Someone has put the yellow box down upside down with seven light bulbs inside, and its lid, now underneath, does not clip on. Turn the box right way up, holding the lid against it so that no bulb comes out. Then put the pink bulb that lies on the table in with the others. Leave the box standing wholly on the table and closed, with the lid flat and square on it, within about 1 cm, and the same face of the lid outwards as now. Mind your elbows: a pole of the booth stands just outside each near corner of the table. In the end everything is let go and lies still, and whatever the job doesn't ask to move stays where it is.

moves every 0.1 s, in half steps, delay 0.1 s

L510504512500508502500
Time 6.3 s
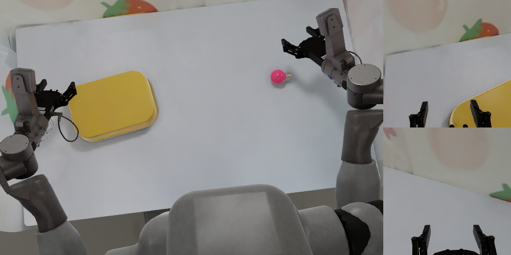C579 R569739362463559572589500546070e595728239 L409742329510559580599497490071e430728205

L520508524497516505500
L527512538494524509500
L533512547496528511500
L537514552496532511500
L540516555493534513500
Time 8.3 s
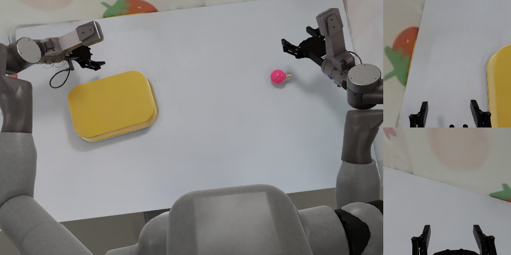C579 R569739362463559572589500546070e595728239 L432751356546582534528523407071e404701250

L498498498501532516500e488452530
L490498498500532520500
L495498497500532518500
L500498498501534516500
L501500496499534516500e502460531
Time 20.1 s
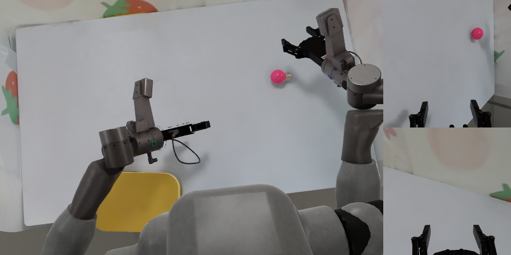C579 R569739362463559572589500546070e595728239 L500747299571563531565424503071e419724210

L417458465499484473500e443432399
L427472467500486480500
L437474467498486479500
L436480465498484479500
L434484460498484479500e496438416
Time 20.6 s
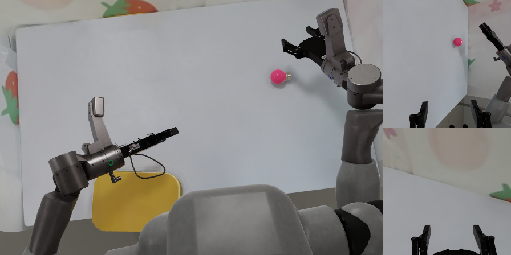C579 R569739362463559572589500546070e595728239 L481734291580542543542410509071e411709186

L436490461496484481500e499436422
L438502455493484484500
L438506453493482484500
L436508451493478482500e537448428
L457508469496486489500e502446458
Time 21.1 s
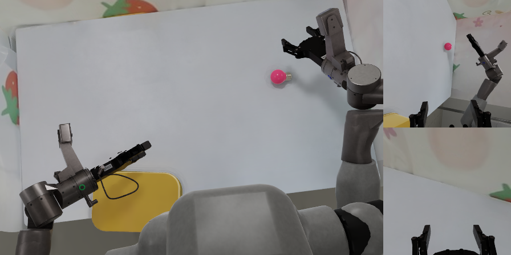C579 R569739362463559572589500546070e595728239 L467731281579528554524404515071e417698168

L463516460493488493500
L459510449494484489500
L451510439493478484500e553442441
L465508458496484491500e515440464
L469514453493484493500
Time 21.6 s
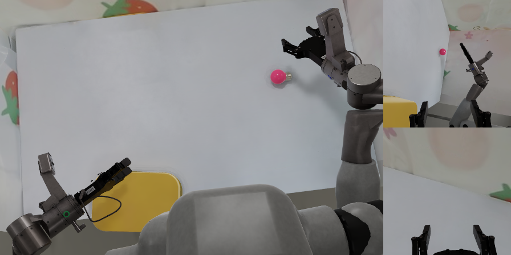C579 R569739362463559572589500546070e595728239 L458732271574523563512403520071e425687156

L467510442496482489500
L458514433494478487500e548442463
L470510457496484491500e516448481
L473514452493484493500
L469510441496480491500
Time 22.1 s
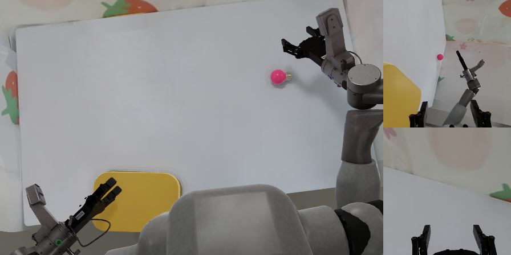C579 R569739362463559572589500546070e595728239 L451733260567517572501403522071e432676150

L461514429494476489500
L474512454495484493500
L477512453497484493500
L475510440500478490500
L469518429496474489500e555478489
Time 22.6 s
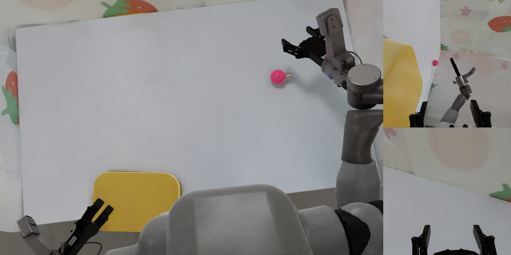C579 R569739362463559572589500546070e595728239 L445734247556512582490403522071e441669146

L474518427496472489500e561484492
L473518429498470489500
L480518437497474493500
L491526441497470495500
L501532443498464498500
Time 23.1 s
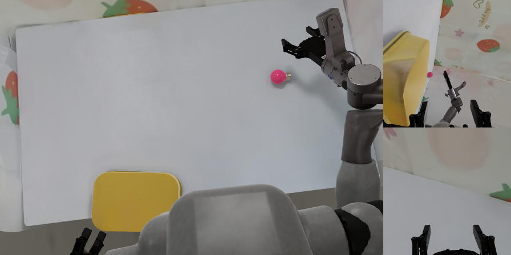C579 R569739362463559572589500546070e595728239 L439737232537509592478404518071e453665145

L523548456499468506500
L540556475499478514500
L544556486501480516500
L546556493500484518500
L545552497501486516500e511514504
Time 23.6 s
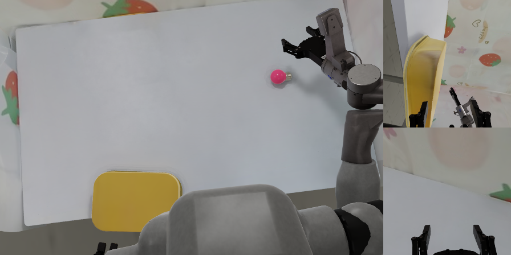C579 R569739362463559572589500546070e595728239 L446749224515511598485402513071e469667146

L539542500502490513500e492508498
L538536495498494508500
L521522498497496505500
L516518501497496505500e480500496
L516518501499498506500e469500494
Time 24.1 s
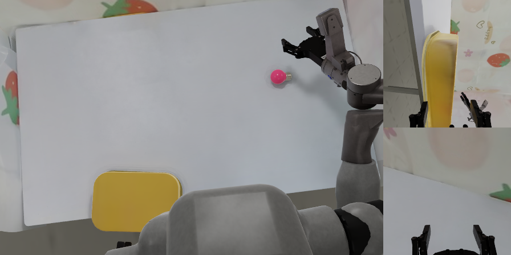C579 R569739362463559572589500546070e595728239 L453757224506512599495401512071e471670147

L523518496497500504500
L517516497
L513512498499498504500e478504496
L513512498e466502495
L517514497498500502500
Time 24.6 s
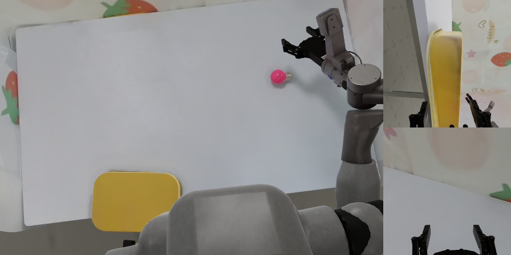C579 R569739362463559572589500546070e595728239 L457760225504513599499401513071e467671146

L515514499497498504500
L508510500e474504497
L504506499e468502496
L507504497
L503502496
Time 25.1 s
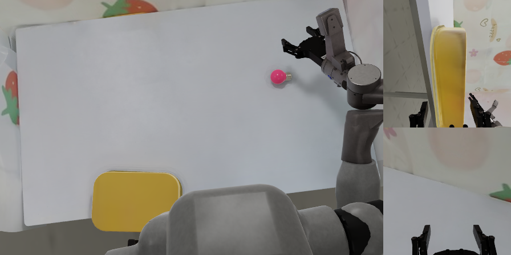C579 R569739362463559572589500546070e595728239 L459762225503514599501401514071e462672146

hold
hold
L501502506506500499500
L501504516515500499500
L500504529516500499500
L499504535512500500500e470538506
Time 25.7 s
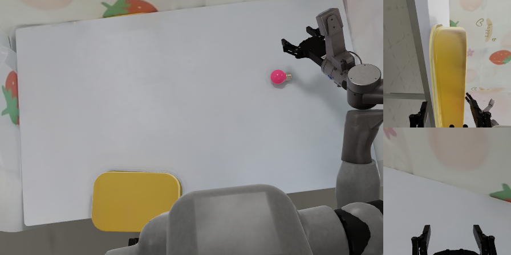C579 R569739362463559572589500546070e595728239 L459763226503508600500400508071e461675146

L500500539510500500500e466530506
L507500536508504500500
L504500531
L501500525
L502496521502500498500
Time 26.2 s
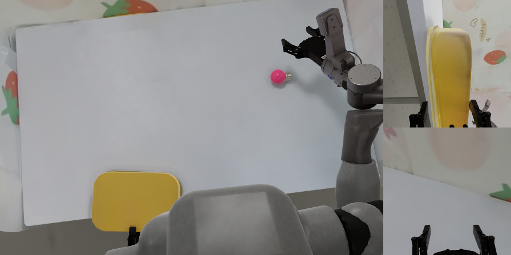C579 R569739362463559572589500546070e595728239 L459763234503502600500400502071e457682147

L502496519e481510502
L502498519e479510502
L505498517
L503496517504500501500
L499496514
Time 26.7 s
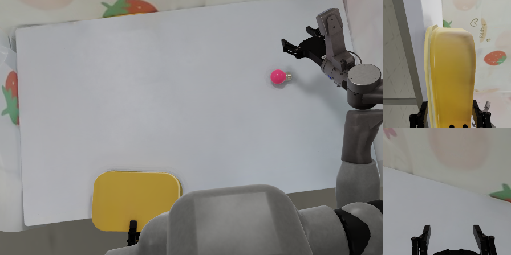C579 R569739362463559572589500546070e595728239 L459763238503501600500400501071e455683148

L500498508
hold
hold
hold
L502498502500500500460
L502498502500500500460
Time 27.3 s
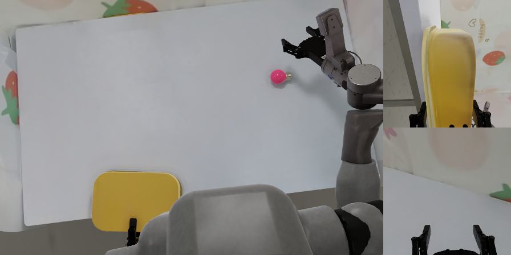C579 R569739362463559572589500546070e595728239 L459763239503500600500400500066e455684148

L500500500500500500460
L500500500500500500460
L500500500500500500460
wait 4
L500488502
L500476502
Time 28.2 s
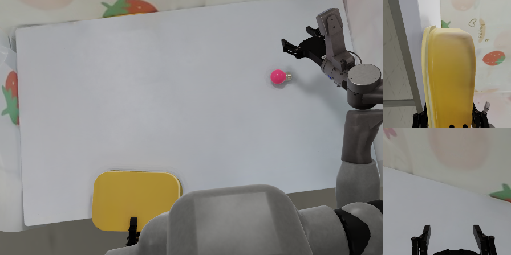C579 R569739362463559572589500546070e595728239 L459763240503500600500400500061e455683148

L498448518500504510490
L496430532498506520490
L492408551498508530490
L490402559497510536490
L489402565501510537490
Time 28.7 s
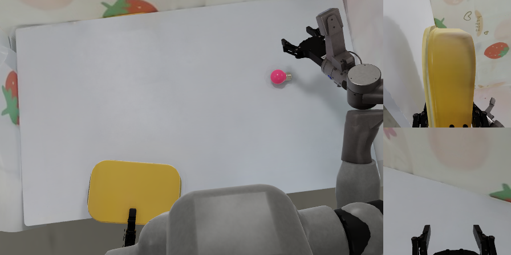C579 R569739362463559572589500546070e595728239 L459749247508504600517401503061e455673146

L489410563501512537490
L492434549501512537490
L481456535500504539490e646492523
L480476516505502556490
L491486506513504570490
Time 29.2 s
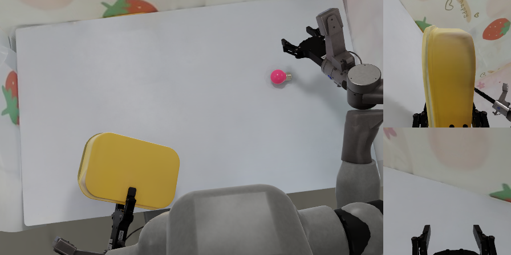C579 R569739362463559572589500546070e595728239 L458734259516509598551414500061e474665147

L495492503515506587490e506508501
L495496503517508599490e504512503
L500494502518510604490
L496498501520508606490
L491496502521506608490e504520503
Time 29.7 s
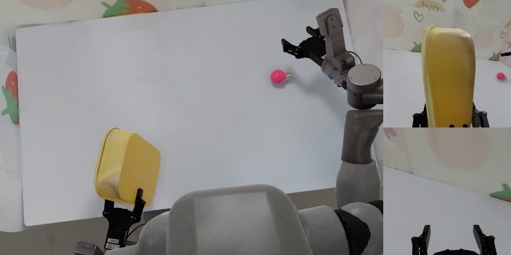C579 R569739362463559572589500546070e595728239 L458733259516510598598484485061e480667149

L495494503519508608490e500520502
L498492502519510608490
L496490501522512615490
L498488502522512613490
L502484500524514613490
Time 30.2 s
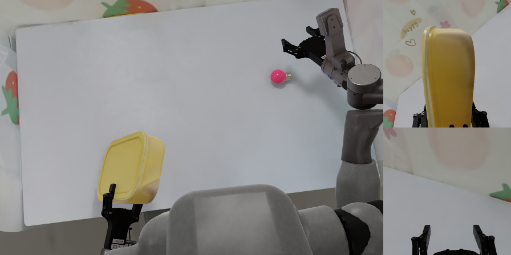C579 R569739362463559572589500546070e595728239 L457735259514512598577560481061e480671150

L508500491526516597490e465516489
L511512484527518579490e442526484
L518536469522518555490e426532483
L516554462515512529490
L514558462510508520490
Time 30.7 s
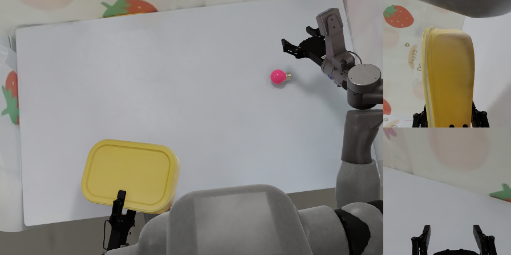C579 R569739362463559572589500546070e595728239 L459740254519506598526596489061e471675148

L509558463510508520490e439534498
L509554463510506520490e431532498
L513548464509508518490
L511534476508506512490
L504528482506504509490
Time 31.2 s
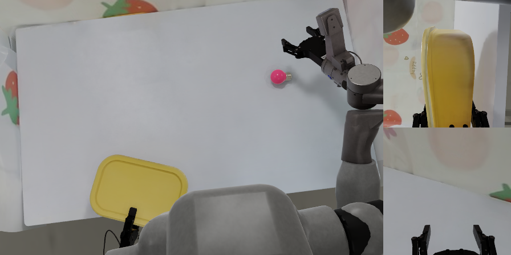C579 R569739362463559572589500546070e595728239 L462753245525502597508600496061e459683148

L503524486506502509490e466518506
L502522488505502507490e462514505
L506518489503504505490
L504514493
L501510494504500503490
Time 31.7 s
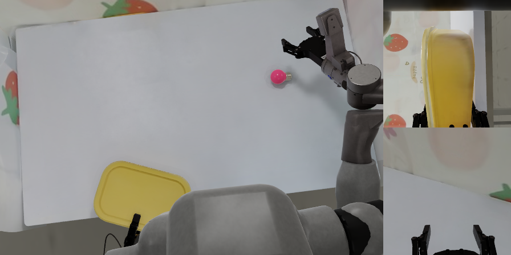C579 R569739362463559572589500546070e595728239 L463760241527501596501600499061e454687149

L500508498e479510504
L500510500e475510503
L502512500
L500508500
hold
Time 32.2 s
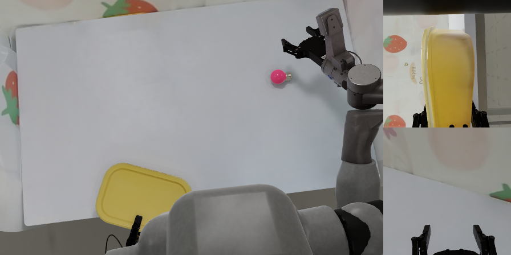C579 R569739362463559572589500546070e595728239 L463763241527500596500600500061e452690150

hold
hold
hold
L498500502500500500514
L498500502500500500511
L498500500500500500510
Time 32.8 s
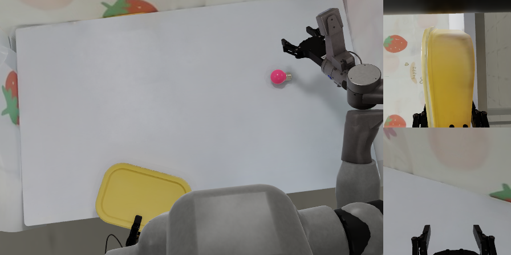C579 R569739362463559572589500546070e595728239 L463763241527500596500600500064e451690150

L500500500
hold
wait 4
L495500483
L489500465
L483504442493500503500
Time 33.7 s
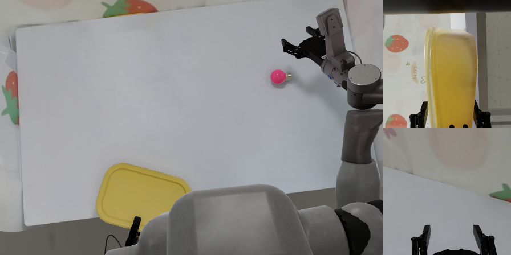C579 R569739362463559572589500546070e595728239 L462762239527499596501600501070e451689150

L480504429487500506500
L481498441476500499500e467432479
L484490458467498491500e463416480
L496480479466500485500
L498478489466498485500
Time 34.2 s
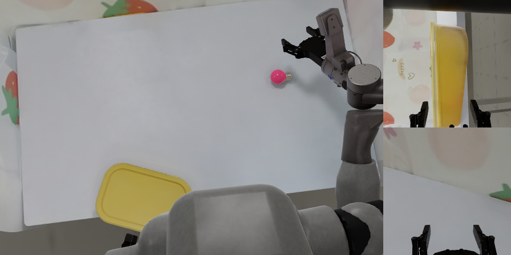C579 R569739362463559572589500546070e595728239 L458762227526516595503598482070e448677147

L494476499468496487500
L496478499467494489500
L488484500472482466500
L477492504476468444500
R493506503493496503500 L494498499478468424500e494494499
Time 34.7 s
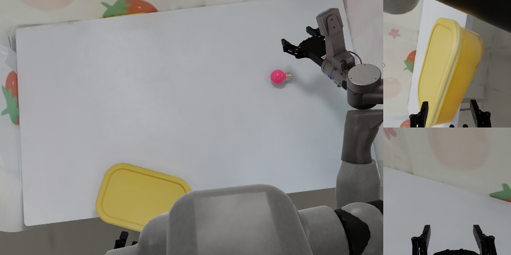C579 R569739362463559572589500546070e596727240 L457758227525536590536583457070e468665146

R488512508487490506500 L500500498476464414500e492494498
R483516515480486506500 L509504494474466407500
R480520516476484506500 L509500494473464401500
R476524518473480505500 L509496496474462397500
R476526518469478502500 L511490496475460391500
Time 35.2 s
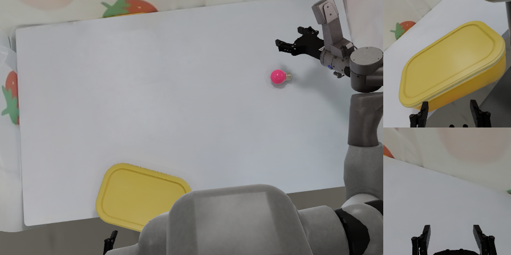C579 R563744363450568554582515556070e602723252 L455760227523539589585537462070e469665146

R476526516470478496500 L516484513489470412500e525508507
R476524516471478492500 L522474531505482436500e507516504
R479522512474478487500 L522476535512492462500
R483520513477476481500 L513494525509500487500
R488512508482476476500 L507504518
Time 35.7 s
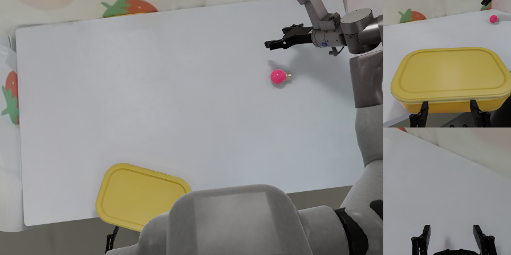C579 R557751365447581526572525565070e608712270 L458757231526530592596500473070e471667147

R495506507487476473500e516424575 L506504520
R500498502491474472500e516424562 L511500529e484502497
R511498498494474468500 L511498537e478502496
R508494491498472471500 L519498547
R505494485499472473500 L520500555
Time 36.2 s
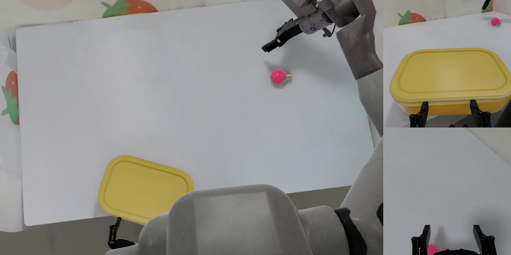C579 R556753363467594505558516579070e611695286 L460758239526530592596500472070e468669146

R508496479501472474500e514448521 L519496569e488522500
R507496475503472476500e517448518 L518496575e474524499
R509496484503480484500 L518494553
R508496479503480486500 L518494553
R510498469502474482500 L520500563e475532503
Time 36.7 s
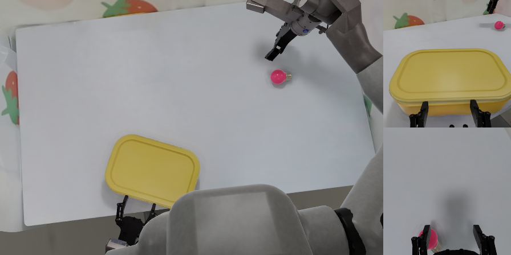C579 R557753358482598501544507590070e613687290 L464758252526530592596500472070e466674147

R505498475501480486500e511464506 L514496554e461526500
R505498476502480488500e513460507 L520494551
R514496470503474484500 L522500562
R507496475502478488500 L514494554e474534507
R508498471500476488500 L513494556e464536507
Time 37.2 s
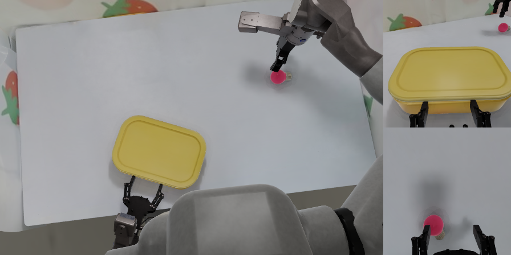C579 R559753351494600500525502597070e615679291 L467758266526530592596500473070e463682148

R512498462501470484500 L522498562
R512500451499464484500e514458501 L522494564
R512498451499464484500e512454500 L513494556
R511496474500480490500 L509496538e475532513
R503496495501494496500 L506496530e467524510
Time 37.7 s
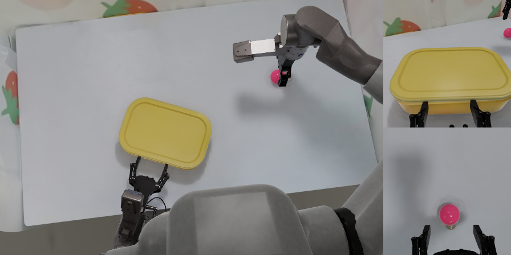C579 R561753341506600499499501600070e618673291 L471758278526530592596500473070e459691151

L505492503502506500500
Re501476504 L499484485502508500500
Re501470506 L496480481500510502500
R504496503 L496478489500512502500
L497480495500510500500
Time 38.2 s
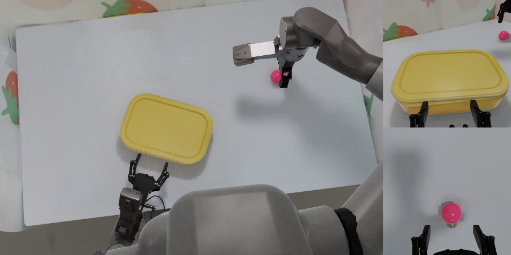C579 R561753341508600500498500600070e618669292 L472754278531529590594500467070e452690151

L497484495500508500500
Re499472506 L497488495498508500500
Re499466506 L497488495498508502500
R504496503 L499486496500506502500
L499486496500506500500
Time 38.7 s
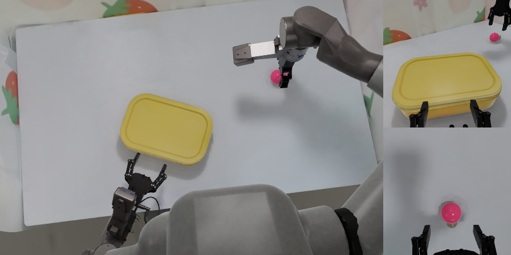C579 R561753341508600500498500600070e617666292 L471750278538529588592500460070e447688150

L498492498
Re497478504
Re497480504
hold
hold
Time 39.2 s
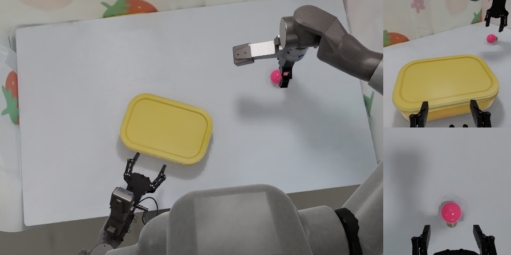C579 R561753341508600500498500600070e617664293 L471749277540529587591500458070e446687150

hold
hold
hold
hold
hold
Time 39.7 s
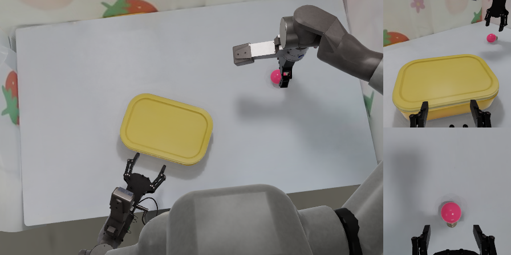C579 R561753341508600500498500600070e617664293 L471749277540529587591500458070e445687150

hold
R500522502500494500490 L505500505500508502475
R502542502500486500490 L510498512500516502475
R507562497498490500493 L514494523501524504483
R507568497498496500500 L519494528501528506500
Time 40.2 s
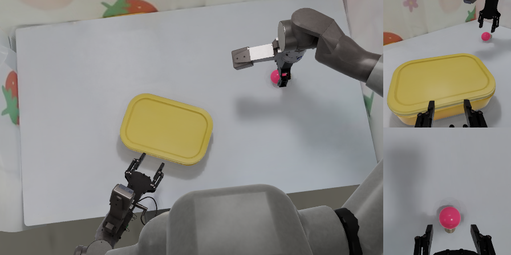C579 R561758341507600501492500600061e616665294 L473749278546531583587500451048e441690152

R507558495 L522492531500532508500
R505546495 L524490531500536508500
R505524497 L522488533500536510500
R503510496 L522490533500536510500
L525492529498536512500
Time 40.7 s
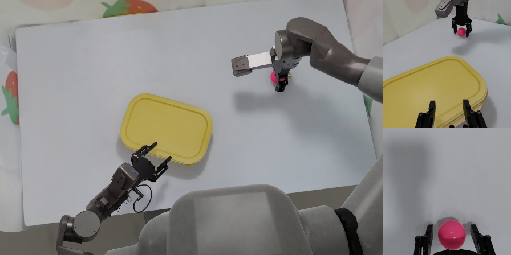C579 R562768341507600500491500600061e615669294 L480748285569537563566503425046e425701165

Re497490504 L525494529496534511500
Re497490504 L527492528498534512500
L527494526497534514500
L528496522497534516500
L529494520497534516500
